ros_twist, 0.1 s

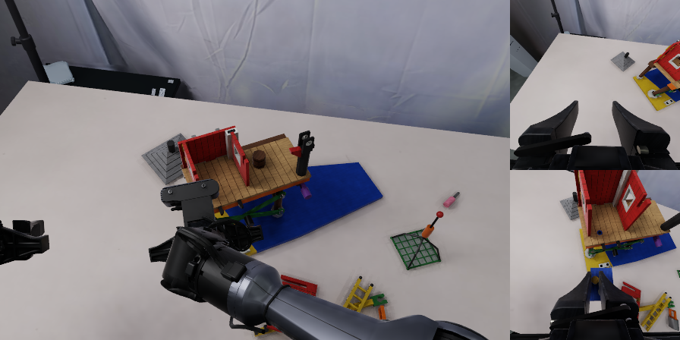R 271 65 162, 55 12 -83, 33 -94 8, 12. L 212 347 214, 70 11 -71, 16 -99 0, 58. Camera -16 -55 734, 60 10 -79, 16 -99 0

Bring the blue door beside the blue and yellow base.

right_twist: {linear: {x: -0.018, y: 0.060, z: -0.040}, angular: {x: 0.06, y: -0.06, z: -0.06}}
right_gripper: {position: 0.000}
left_twist: {linear: {x: 0.000, y: 0.000, z: 0.000}, angular: {x: 0.00, y: 0.00, z: 0.00}}
left_gripper: {position: 0.058}
